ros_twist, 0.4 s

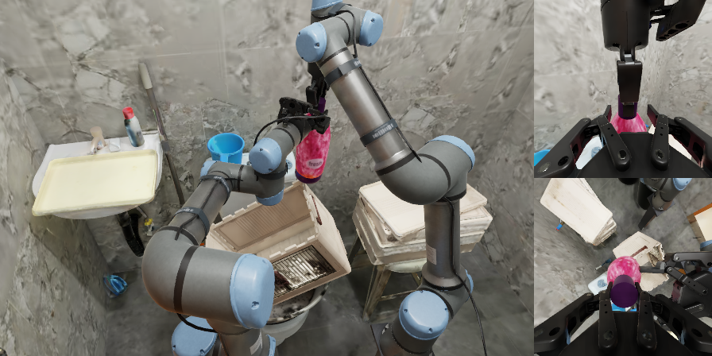R 516 -93 1158, -2 -2 -100, -82 58 1, 44. L 491 -77 1163, 81 -58 -10, -58 -81 0, 70. Camera -443 165 1761, 73 -8 -67, -11 -99 0

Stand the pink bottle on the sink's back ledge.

right_twist: {linear: {x: 0.000, y: 0.000, z: 0.001}, angular: {x: 0.00, y: 0.00, z: 0.00}}
right_gripper: {position: 0.005}
left_twist: {linear: {x: 0.049, y: -0.030, z: -0.005}, angular: {x: 0.00, y: 0.00, z: 0.00}}
left_gripper: {position: 0.066}
